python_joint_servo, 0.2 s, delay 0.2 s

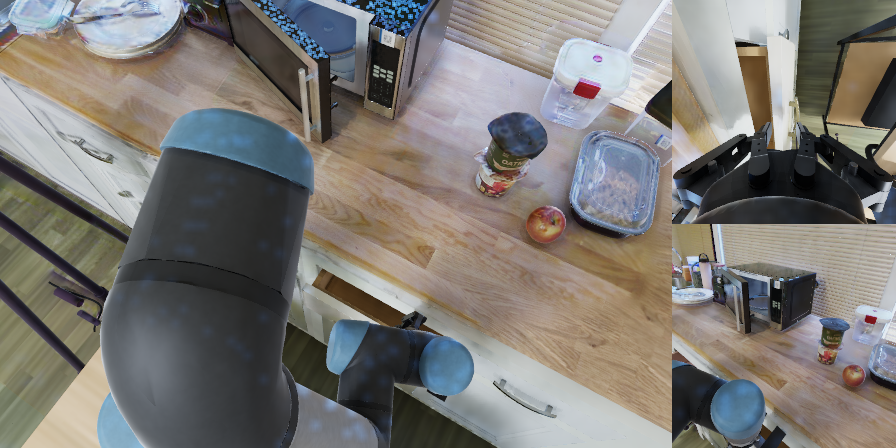R joints -247 -69 140 -149 -72 19, 324 -221 -51, 21 30 -93, -97 0 -22, 39. Camera 81 -239 879, 39 23 -89, 51 -86 0
arm.servo_j([-4.308, -1.212, 2.443, -2.602, -1.252, 0.336])
arm.gripper.move(0.039)

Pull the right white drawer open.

arm.servo_j([-4.282, -1.205, 2.430, -2.611, -1.270, 0.369])
